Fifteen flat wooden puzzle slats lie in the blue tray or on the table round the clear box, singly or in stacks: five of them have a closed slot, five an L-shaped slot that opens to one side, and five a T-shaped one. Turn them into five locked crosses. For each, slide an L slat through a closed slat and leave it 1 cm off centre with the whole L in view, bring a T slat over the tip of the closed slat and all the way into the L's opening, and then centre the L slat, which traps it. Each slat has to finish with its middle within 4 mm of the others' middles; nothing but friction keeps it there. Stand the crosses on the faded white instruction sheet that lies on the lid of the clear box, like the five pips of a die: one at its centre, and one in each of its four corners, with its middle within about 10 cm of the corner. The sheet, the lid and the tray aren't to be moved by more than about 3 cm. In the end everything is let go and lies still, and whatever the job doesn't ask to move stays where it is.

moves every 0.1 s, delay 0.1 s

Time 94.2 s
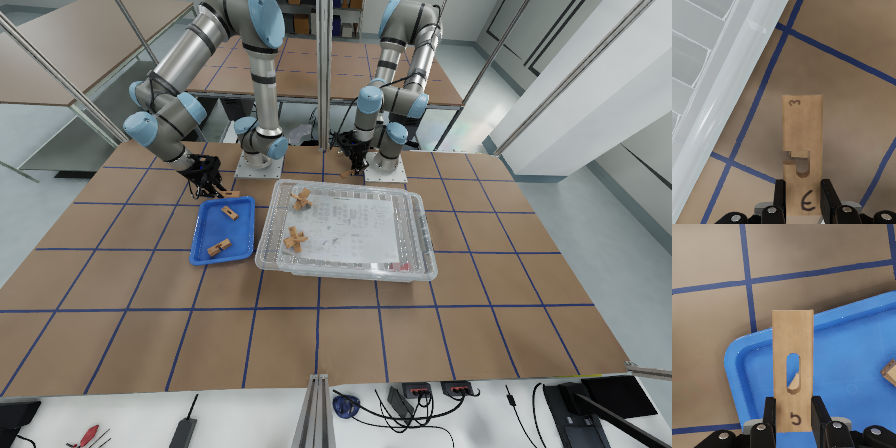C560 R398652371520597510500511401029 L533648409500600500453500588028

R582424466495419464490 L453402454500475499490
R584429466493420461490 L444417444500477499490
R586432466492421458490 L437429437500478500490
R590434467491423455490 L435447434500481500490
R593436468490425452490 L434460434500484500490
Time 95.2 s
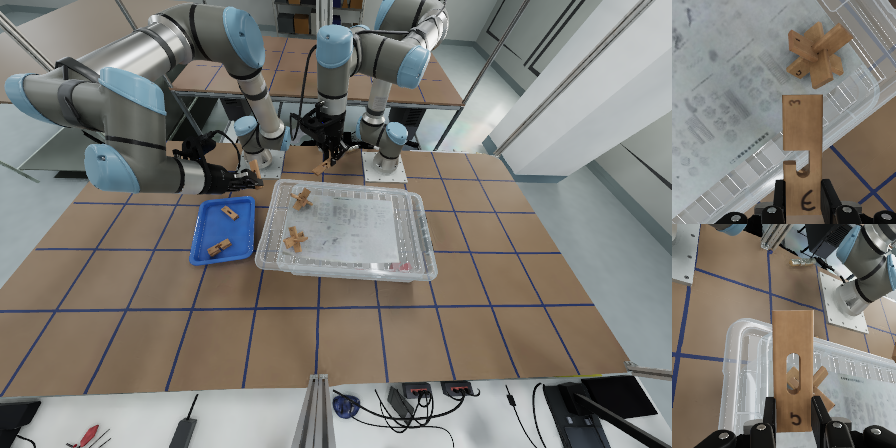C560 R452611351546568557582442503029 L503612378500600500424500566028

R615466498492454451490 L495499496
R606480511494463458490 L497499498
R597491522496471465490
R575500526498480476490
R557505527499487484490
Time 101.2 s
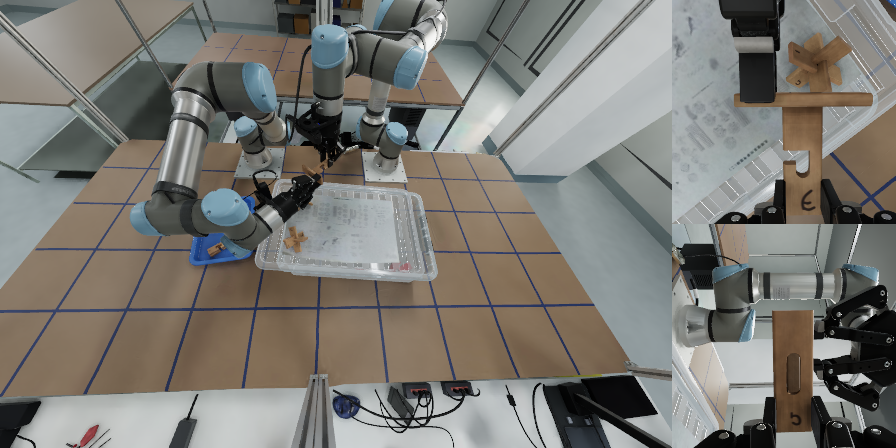C560 R496611359566500576499400500029 L501612377500600500424500565028

R513499515
R513499515
R513499516
R511499513
R510499511
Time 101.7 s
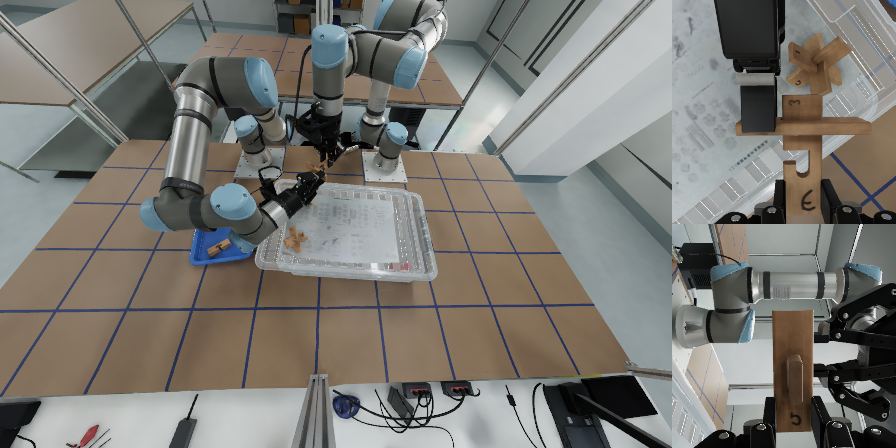C560 R499611363565500576499400500029 L501612377500600500424500565028

R507499508500500500514
R505499505500500500514
R503499503500500500514
R502499502500500500514
R501499501500500500512
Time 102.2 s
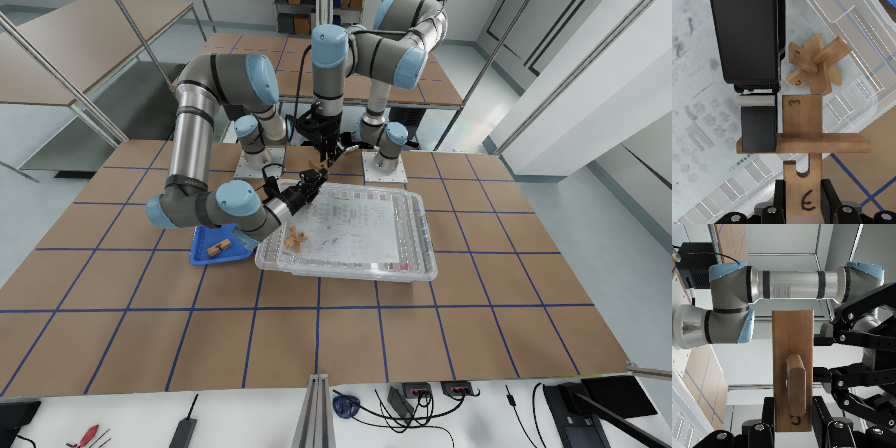C560 R501611365566500575499400500037 L501612377500600500424500565028

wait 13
R499501497
R498501494
R493501485
R488501476
R473503464504499507500
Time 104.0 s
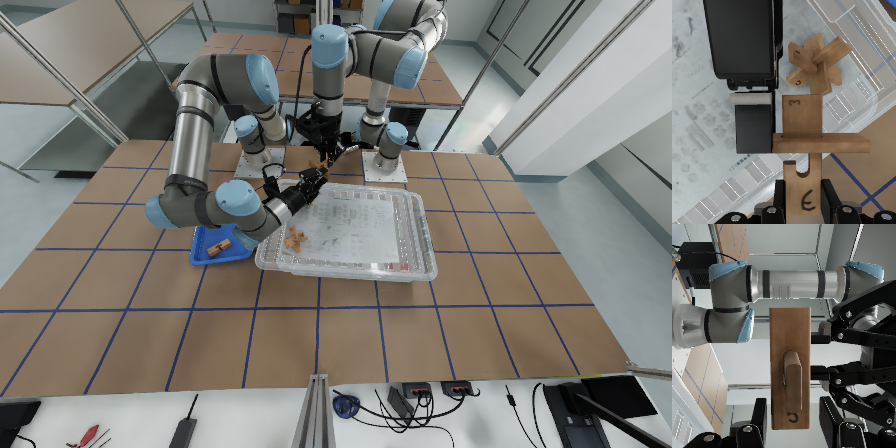C560 R501610364566500575499400500043 L501612377500600500424500565028

R461505455507499514500
R445508451513500528500
R433512450518500539500
R423516454524503554500
R417520458528506565500
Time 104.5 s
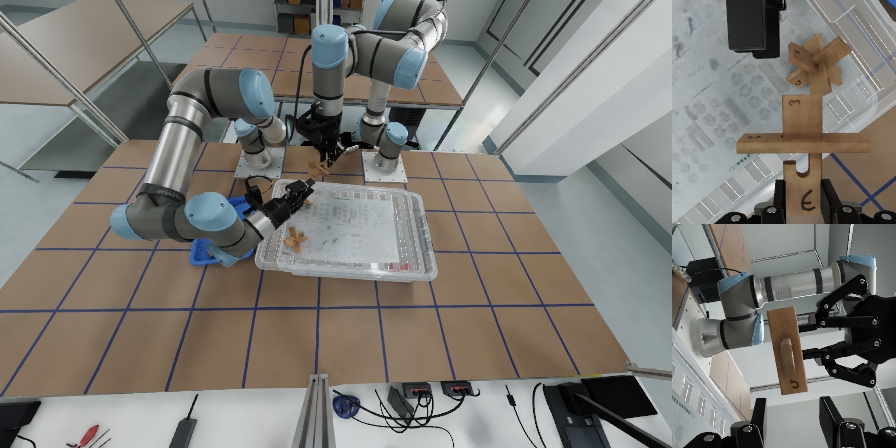C560 R489612351565506576519402491043 L501612377500600500424500565028

R416524465531511573500
R416526470532516578500
R419527475532522581500
R420528478531528584500
R422530482531534585500
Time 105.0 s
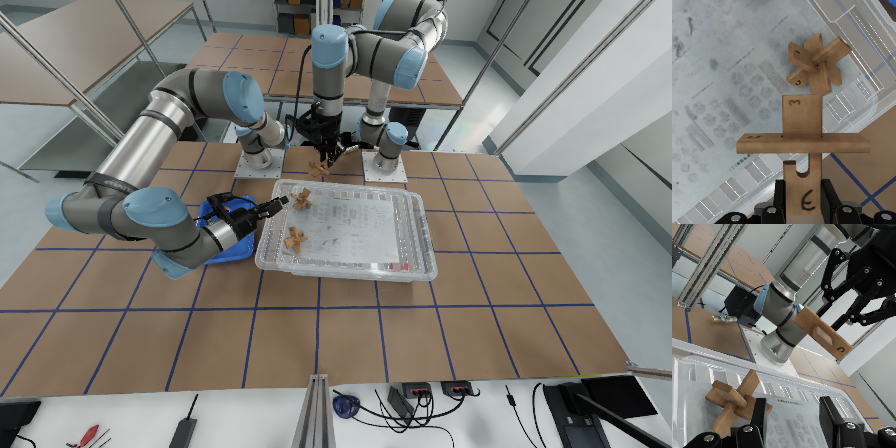C560 R466618341560527575573443463043 L501612377500600500424500565028

R422531484531540586500
R424532486529546585500
R426533487528551583500
R427534489527558582500
R427536490525563582500
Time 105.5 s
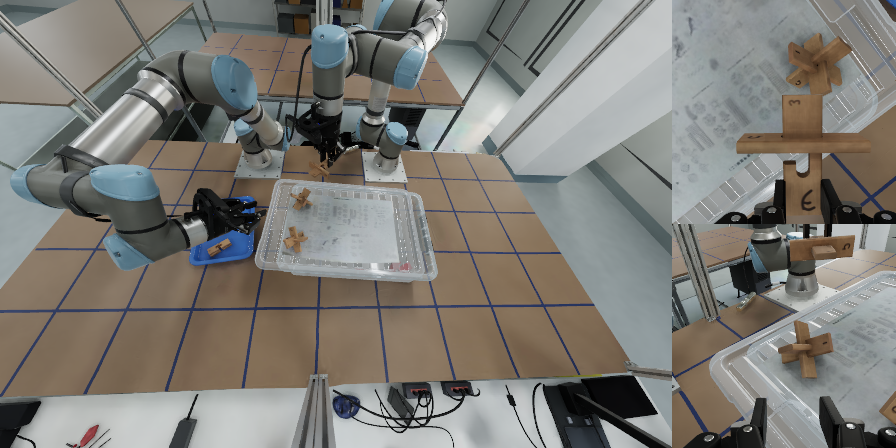C560 R448625337553552567572514432043 L501612377500600500424500565028

R428538491524570579500
R428539492522575578500
R428541493520581575500
R428543494518586573500
R428546495515591569500
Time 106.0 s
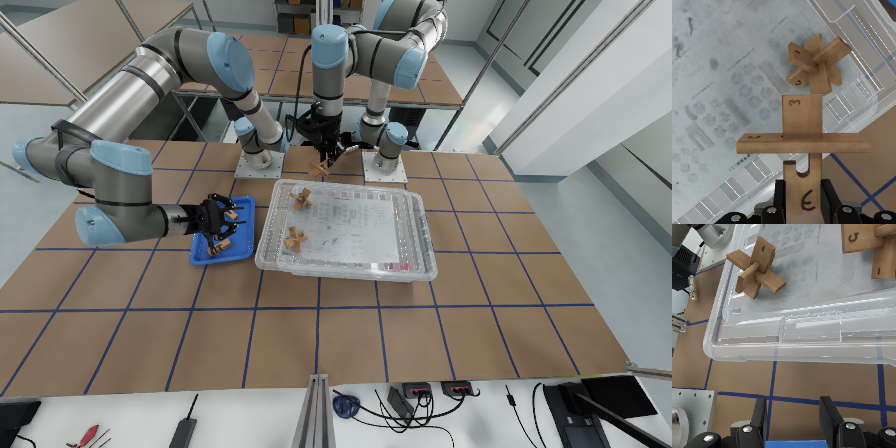C560 R431634335543573553504557418043 L501612377500600500424500565028

R429548495513595566500
R429552496510600561500
R430555497507603558500
R431560498503607553500
R432564499500610549500
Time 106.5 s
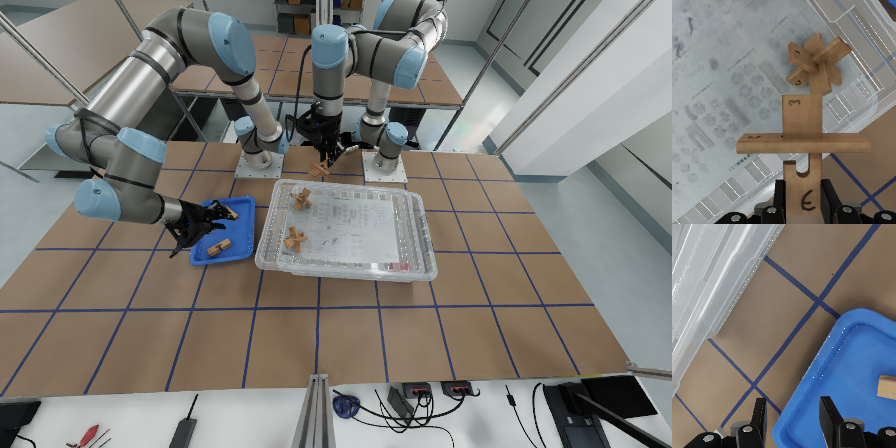C560 R415646334530589534424544452043 L501612377500600500424500565028

R435570500497609544500
R438576501494608540500
R445581501491601534500
R451586502489594529500
R461578502490576522500
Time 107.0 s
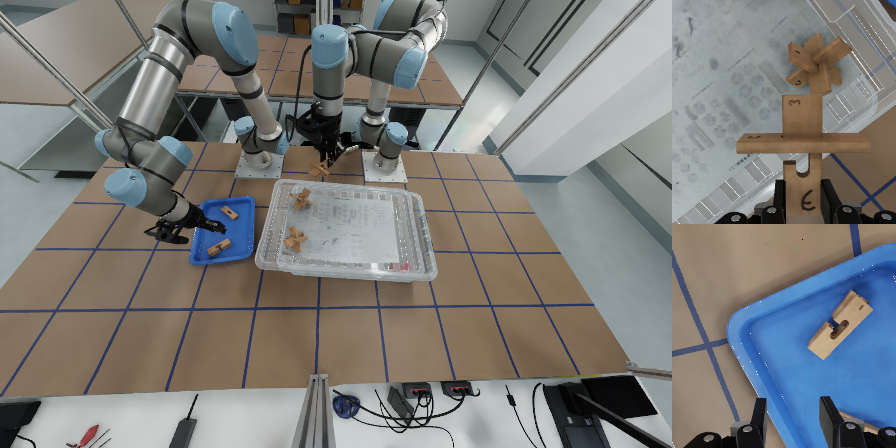C560 R400662333513598513405508531043 L501612377500600500424500565028

R471568503491558516500
R481548503494538510500
R489530503496521505500
R494517502498511502500
R496509502499505501500
